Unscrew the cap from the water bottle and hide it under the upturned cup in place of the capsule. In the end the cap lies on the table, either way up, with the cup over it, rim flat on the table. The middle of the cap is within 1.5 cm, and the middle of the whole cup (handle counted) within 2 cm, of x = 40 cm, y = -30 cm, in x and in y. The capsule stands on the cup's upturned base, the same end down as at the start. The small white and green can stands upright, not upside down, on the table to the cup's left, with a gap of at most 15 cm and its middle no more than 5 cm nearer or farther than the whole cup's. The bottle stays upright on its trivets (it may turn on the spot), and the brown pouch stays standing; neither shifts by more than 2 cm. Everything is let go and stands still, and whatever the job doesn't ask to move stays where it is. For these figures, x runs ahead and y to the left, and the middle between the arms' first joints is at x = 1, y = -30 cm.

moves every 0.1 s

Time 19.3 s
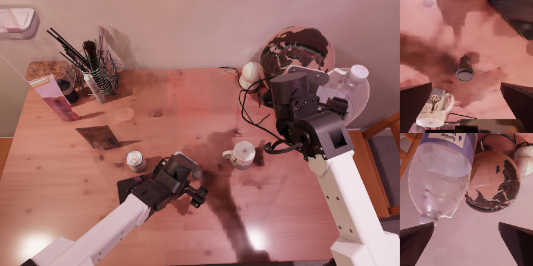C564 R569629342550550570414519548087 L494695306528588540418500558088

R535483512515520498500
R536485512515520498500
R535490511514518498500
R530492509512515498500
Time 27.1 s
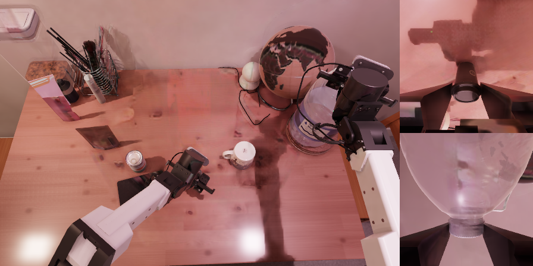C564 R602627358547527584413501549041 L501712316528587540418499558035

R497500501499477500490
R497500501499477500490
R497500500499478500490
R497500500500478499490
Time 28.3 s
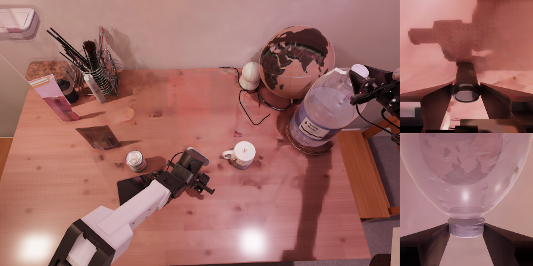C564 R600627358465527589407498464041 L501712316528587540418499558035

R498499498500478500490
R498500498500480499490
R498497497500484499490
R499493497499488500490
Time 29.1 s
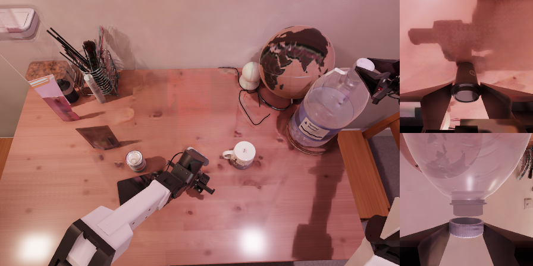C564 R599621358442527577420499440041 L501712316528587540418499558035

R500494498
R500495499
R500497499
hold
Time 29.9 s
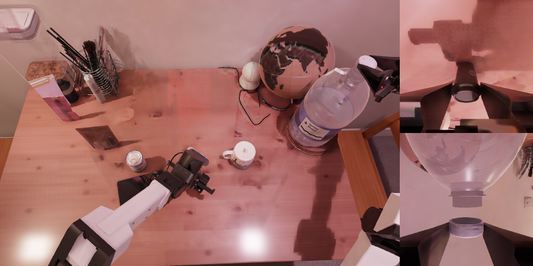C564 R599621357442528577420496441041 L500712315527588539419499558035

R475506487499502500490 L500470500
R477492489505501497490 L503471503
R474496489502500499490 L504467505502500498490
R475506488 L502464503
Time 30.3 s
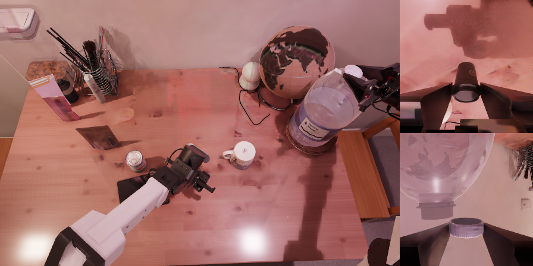C564 R590623352443528577419497441041 L500702315526589538419500558035

R468503485500503498490 L502455504502500498490
R479500491501503499490 L502469504502500498490
R481499490501503499490 L495473501502499498490
R476502487501503499490 L488468500502497499490
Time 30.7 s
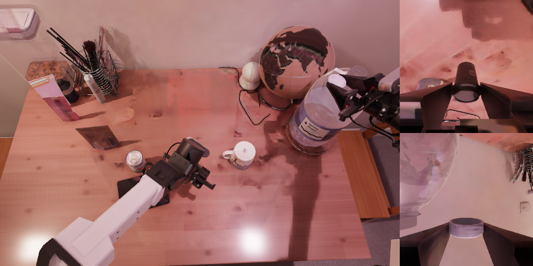C564 R582625348446530578417497444041 L500693315526589538419500558035

R466501483501502499490 L486459501503496498490
R479497490502502499490 L492472503502497498490
R482498491501503499490 L482485500502496499490
R476504488500504499490 L472490496502494499490
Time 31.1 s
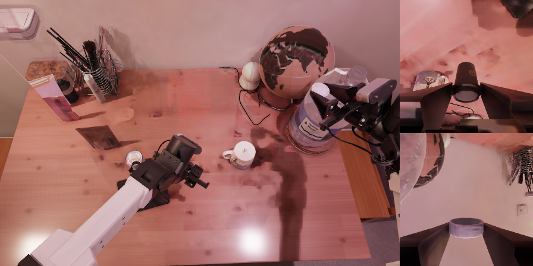C564 R570628342448532579416497446041 L493684312525589538416500554035

R467503483501503499490 L465487496503492498490
R480498490502502499490 L478488502503494498490
R482500492502503499490 L479492502503494498490
R477506489501504499490 L472494498503493499490
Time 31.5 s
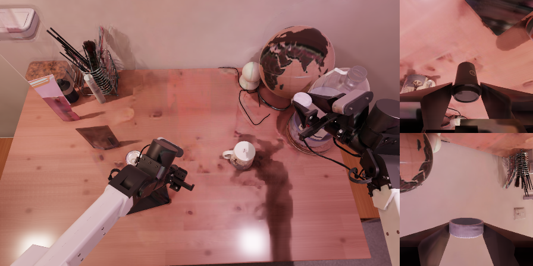C564 R560631337450533580415497447041 L482683309522589540412500547035

R469506485501503499490 L465492497503492499490
R482500491502503499490 L478492501504494498490
R483503492501503500490 L478493501504494498490
R477508490501503500490 L472493499504493498490
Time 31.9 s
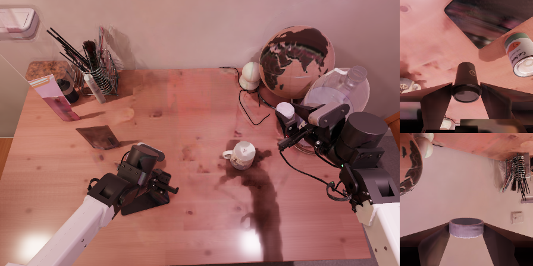C564 R550635333452535580414498449041 L471683306518589542408500540035

R469510488501503499490 L464492498504492499490
R482503493502503499490 L478492501504495499490
R484505494502504500490 L481493501503496499490
R479510492502504500490 L476494499503495499490
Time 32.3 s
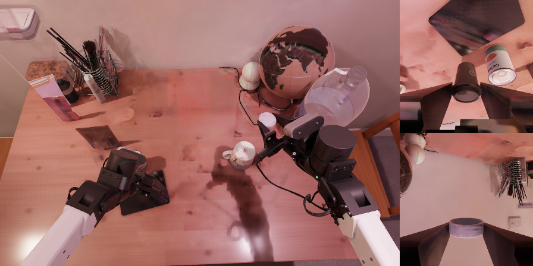C564 R540640329454536581413499451041 L460682304515589544405500532035

R472514490501503500490 L469493498503494499490
R485505495502503500490 L482493500503497499490
R486506496502503500490 L495494503503499499490
R480512495502504500490 L502494504503501499490
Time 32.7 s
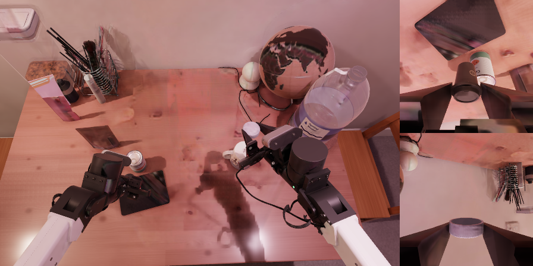C564 R533645327456537582412499453041 L453682303512589544404499527035

R473518493501503500490 L502494504504501499490
R485509497502503501490 L502494504504500499490
R487509498502504501490 L502493505504500499490
R482514497502504501490 L501493506503500499490
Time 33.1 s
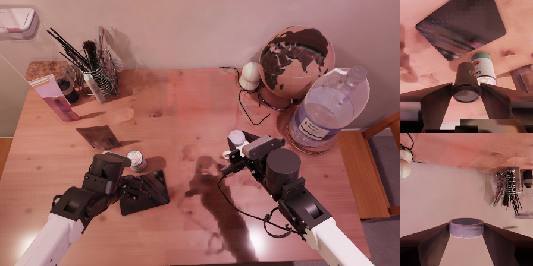C564 R525652324458538582411500455041 L453682302512589544404499527035

R475522495501503500490 L501493506503500498490
R486510498501503500490 L501493506503500499490
R487509499502503501490 L501492506504500499490
R482514498502504501490 L501492506504500499490
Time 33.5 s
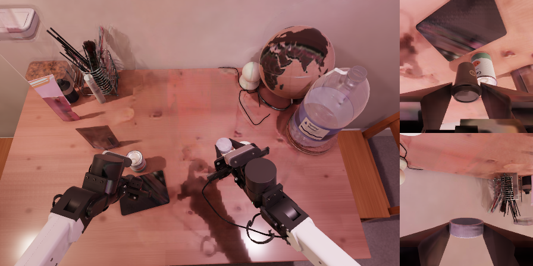C564 R516662322461540583410500457041 L453682302512589544404499527035

R476523496501503500490 L501492506504500499490
R479523497501504501490 L501493506504500499490
R481523498501504501490 L501493506504500499490
R483521498501503501490 L501493506504500499490
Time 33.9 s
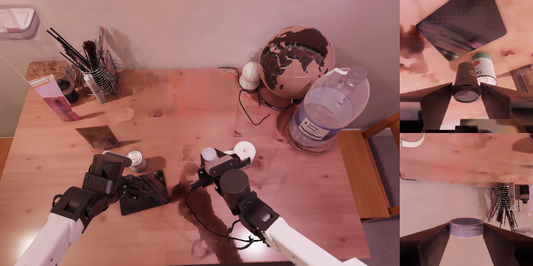C564 R507673320463542583409501459041 L453682302512589544404499527035

R486523498502503501490 L501493506503500499490
R487526499502503501490 L501493506503500499490
R489522499502503501490 L500494505503500499490
R491522499502502502490 L500495504
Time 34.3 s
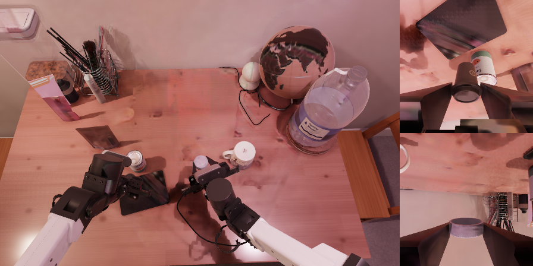C564 R502685319465542584408502461041 L453682303512588545404499527035

R493526500502502502490 L501495504
R495522500 L500495504
R496521501 L500495504
R497525501502502502490 L500495503
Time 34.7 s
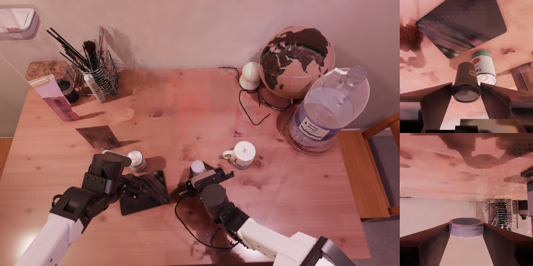C564 R500697318465542584408501461041 L453682303512588545404499527035

R499520500 L500496503
R499517501 L500496504
R499517502503501502490 L500496504
R501521501 L501496504
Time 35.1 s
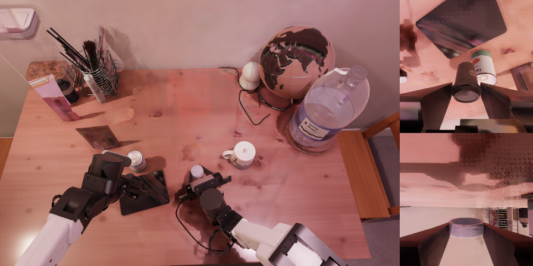C564 R500707318466542584408501462041 L453681303512588545404499527035

R501510501 L501496504
R501505502 L500496504
R501507502 L500496504
R501510501 L500496504
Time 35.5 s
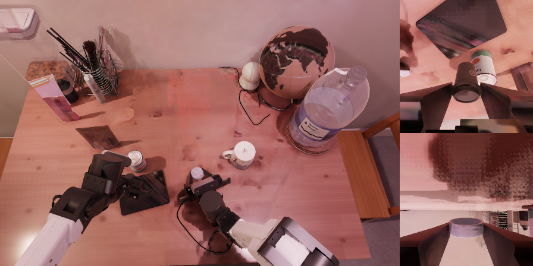C564 R500711318465541584408500462041 L453682303512588545404499527035

R501507501 L500496504
R501504501 L500496504
R501504501 L500496503
R501505501 L500497502
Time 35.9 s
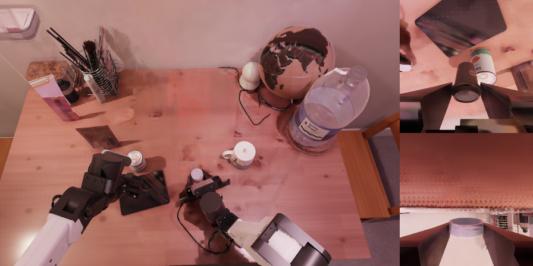C564 R500714318465541584408500462041 L453681303513588546404499528035

R502505501 L501497501
R501502501 L501498501
L500498501
R501498500 L500498501
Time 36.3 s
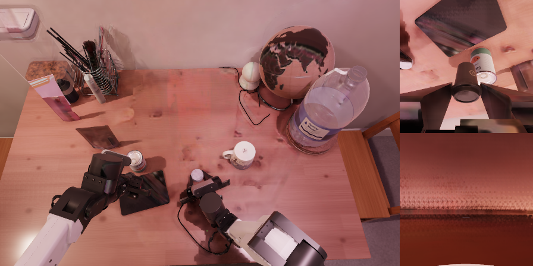C564 R500716318465541584408500462041 L453681303513588546404499528035

R501498500 L500498501
R501498500 L500498501
R501498500 L500498501
R501498500 L500498501
R501498501 L501498501
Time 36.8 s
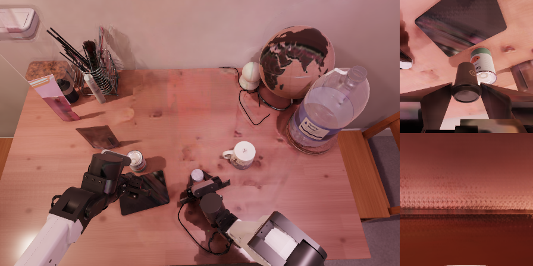C564 R500716318465541585407500462041 L453681303513588547404499528035

hold
hold
hold
hold
R501499500500500500540
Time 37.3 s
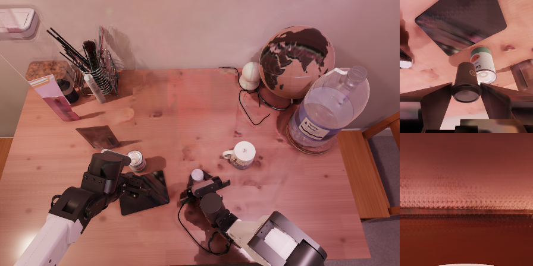C564 R500716318466541585407500462044 L454681304513587547404499528035

R500499500500500500540
R500499500500500500540
R500499500500500500520
R500499500500500500505
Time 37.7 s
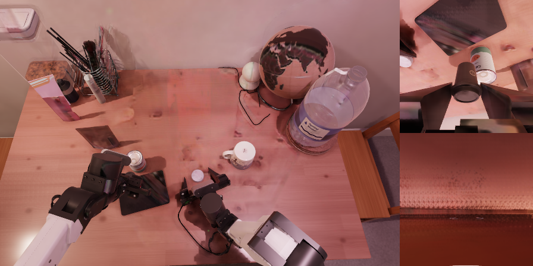C564 R500716318466541585407500462087 L454680304513587547404499528035

hold
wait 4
R501486497
R503472494
R507459493496499498500
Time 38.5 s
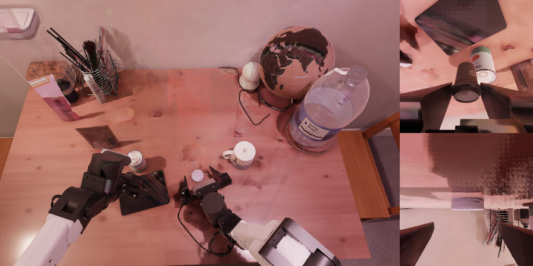C564 R501707317466540585407501462087 L454680304513587547404499527035

R511457492491498495500
R515466494486496492500
R517477497482495491500
R520485497480494490500
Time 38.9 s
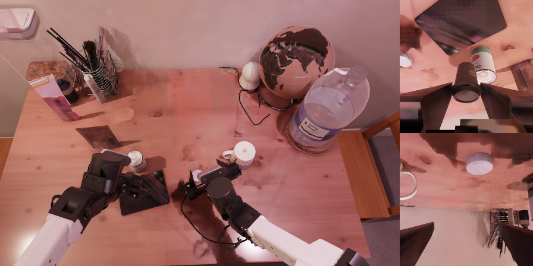C564 R507692317467556576409502459087 L454680304513587547404499527035

R522487498480493490500
R526490498480493490500
R530493499480493490500
R534498499482493491500
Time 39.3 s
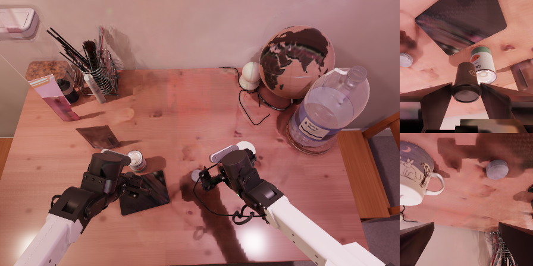C564 R516687319470573561411502454087 L454680304513587547404499527035

R536503500484494492500
R528506499487495493500
R527506500488495494500
R528505501488494495500
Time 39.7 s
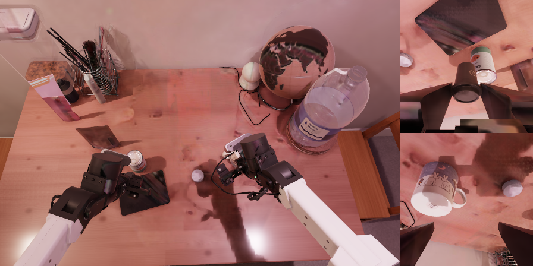C564 R531687321476586545414503449087 L454680304513587547404499527035

R528505502489495496500
R519505500491496497500
R513504500493496498500
R512503500494497499500
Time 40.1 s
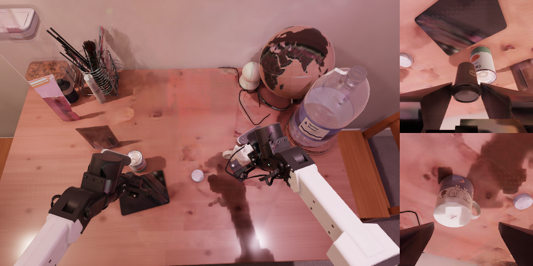C564 R540688322479591536416502446087 L454680304513587547404499527035

R511502500494498499500
R508502500495498499500
R506502500496498500500
R505502500496498500500
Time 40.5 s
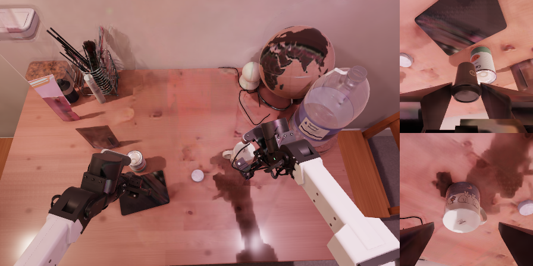C564 R544689322481593531417501445087 L454680304513587547404499527035

R505501501497498500500
R504502500497498500500
R504502500497498500500
R501501500497499501500
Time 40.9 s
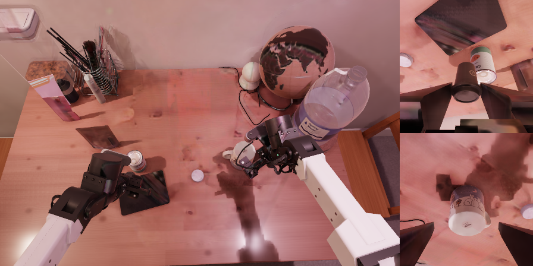C564 R546689323482594528417501444087 L454680304513587547404499527035

hold
R497501499
R497501499
R497501499
R497501499
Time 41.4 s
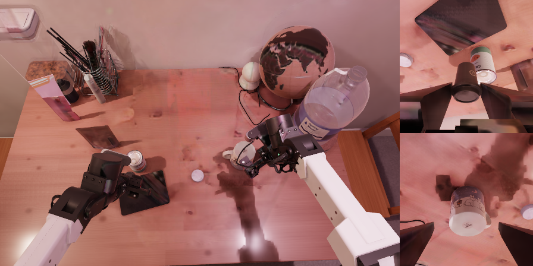C564 R547689323482594527417500444087 L454680304513587547404499527035

R497501499
R498501500
hold
hold
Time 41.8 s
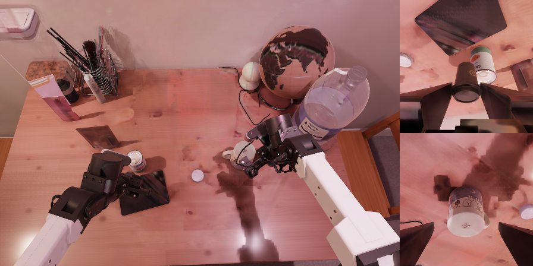C564 R546689323481595526418499443087 L454680304513587547404499527035

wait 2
R496510506
R492519512
R489524516
R489520516
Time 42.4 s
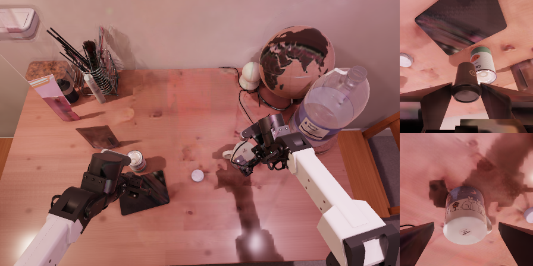C564 R543697326481595525418498443087 L454680304513587547404499527035

R491516514
R494510509
R495508508
R496508508
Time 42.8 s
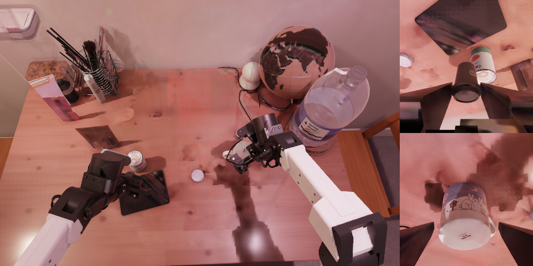C564 R541701329480595526418498443087 L454680304513587547404499527035

R496509507
R497507506
R497505506
R497506506
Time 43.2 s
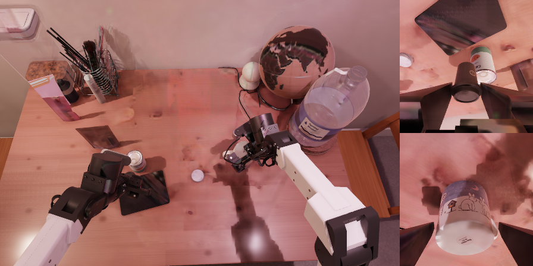C564 R540704331480595525418498443087 L454680304513587547404499527035

R497506505
R498506505
R499503504
R499501503
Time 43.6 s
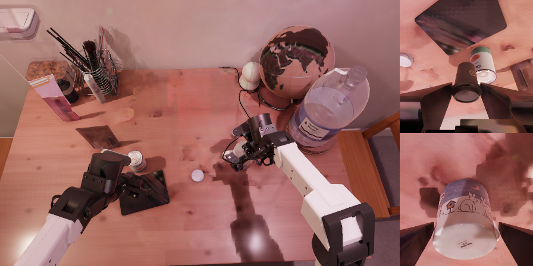C564 R539706332480595525418498443087 L454680304513587547404499527035

hold
hold
hold
hold
hold
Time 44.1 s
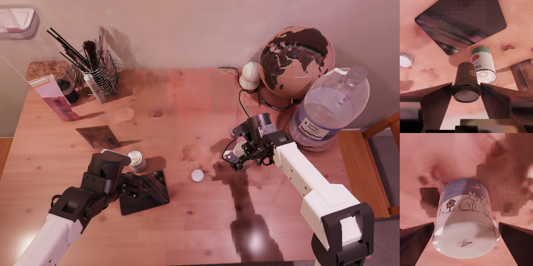C564 R539706333480595526418498443087 L454680304513587547404499527035

hold
hold
hold
R500500500500500500460
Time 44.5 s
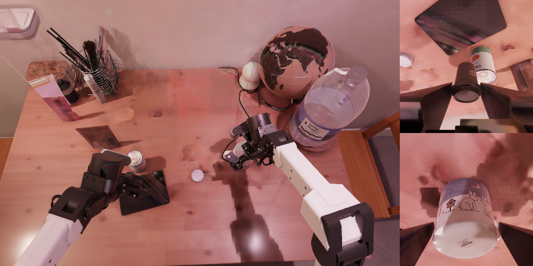C564 R539706333481595526418499443080 L454680304513587547404499527035

R500500499500500500460
R500500499500500500460
R500500500500500500460
R500500499500500500460
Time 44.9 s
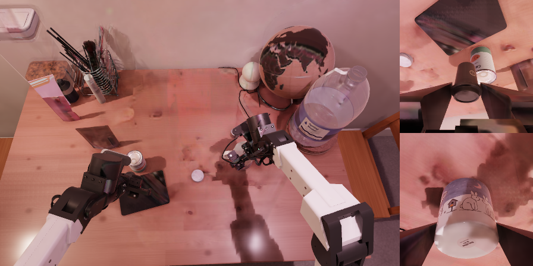C564 R539706333481595526418499443074 L454680304513587547404499527035

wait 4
R500484499
R500467499
R487464496501498500490
R474468493502497501490
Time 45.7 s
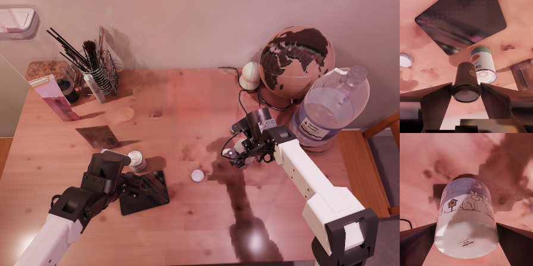C564 R537698331482595525418500442074 L454680304513587547404499527035

R468478490501496501490
R468486490501497501490
R468490491502497501490
R465493490502497501490
